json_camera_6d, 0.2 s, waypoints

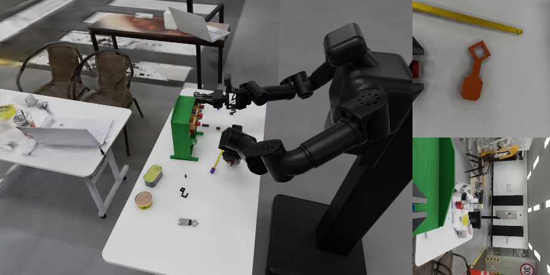R -39 -191 1329, -99 -4 15, 13 -68 72, 9. L 133 117 1362, 11 38 92, 96 18 -19, 33. Camera 1042, 0 -73 -69
{"right": {"position": [-0.039, -0.191, 1.329], "rotation": [-0.077, -0.729, -0.680, 0.133, -0.683, 0.718], "gripper": 0.009}, "left": {"position": [0.133, 0.117, 1.362], "rotation": [0.238, -0.909, 0.343, 0.965, 0.181, -0.192], "gripper": 0.033}}

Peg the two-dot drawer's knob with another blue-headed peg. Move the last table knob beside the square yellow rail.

{"right": {"position": [-0.038, -0.184, 1.334], "rotation": [-0.082, -0.730, -0.679, 0.131, -0.683, 0.718], "gripper": 0.000}, "left": {"position": [0.133, 0.117, 1.362], "rotation": [0.237, -0.908, 0.345, 0.965, 0.180, -0.191], "gripper": 0.034}}
